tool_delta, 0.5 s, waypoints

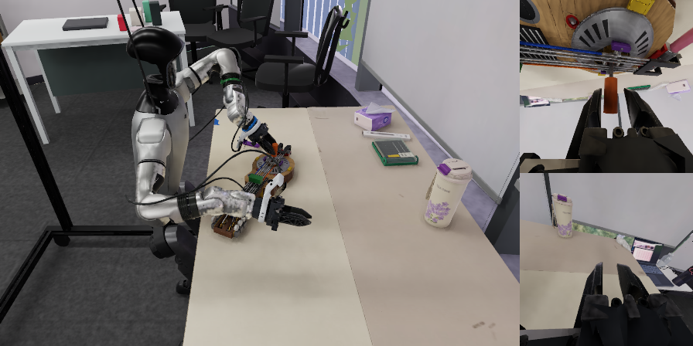R 109 601 643, 98 16 -14, -10 -25 -96, 21. L 45 661 1038, 67 74 -9, 20 -6 98, 32. Camera 768, 0 59 81, 100 0 0

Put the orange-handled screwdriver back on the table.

R500501501500500500500 L501498500499500498501
